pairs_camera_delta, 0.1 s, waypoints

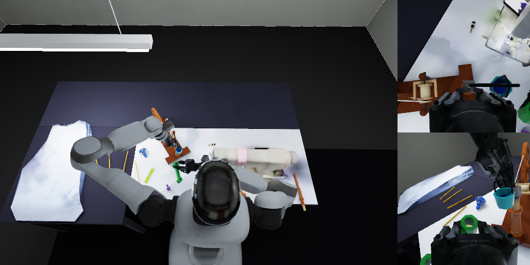R -137 190 1327, -86 -4 51, 43 -59 68, 33. L -148 75 1387, 30 35 89, 43 78 -45, 24. Camera 1427, 0 -50 -87

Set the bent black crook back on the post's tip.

R: position x=+0 y=+0 z=+0 rotation rx=-0.7 ry=+0.2 rz=-0.3 grip=-33 | L: position x=+0 y=+3 z=-1 rotation rx=-0.5 ry=-3.8 rz=-5.4 grip=-24
